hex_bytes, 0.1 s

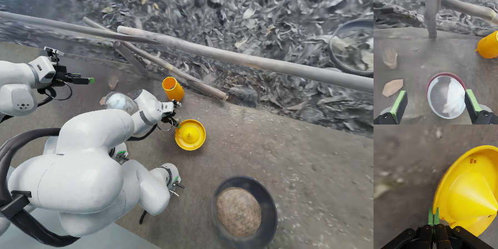R -214 849 179, 36 89 -28, 71 -45 -54, 3. L -611 527 376, 19 87 45, 94 -2 -35, 90. Camera 929, -18 96 21, 98 19 0

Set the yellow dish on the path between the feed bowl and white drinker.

7D57D27EE8067F4816FFF800800800800800800020
